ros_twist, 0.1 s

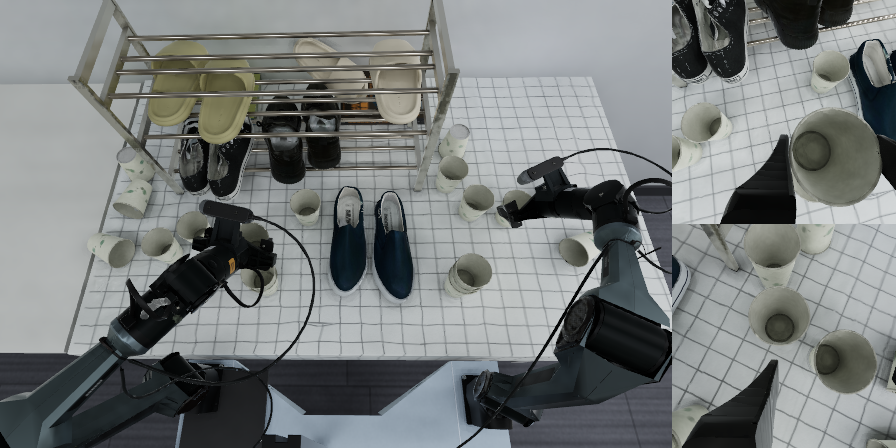R 396 -383 135, 46 21 -86, 47 -88 3, 98. L 251 183 217, 60 -10 -80, -19 -98 -2, 72. Camera 1 -4 869, 41 3 -91, 4 -100 -2

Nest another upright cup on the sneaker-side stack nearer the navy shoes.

right_twist: {linear: {x: 0.029, y: -0.036, z: -0.021}, angular: {x: 0.01, y: -0.02, z: 0.11}}
right_gripper: {position: 0.099}
left_twist: {linear: {x: -0.042, y: 0.001, z: -0.008}, angular: {x: 0.01, y: 0.00, z: -0.04}}
left_gripper: {position: 0.070}
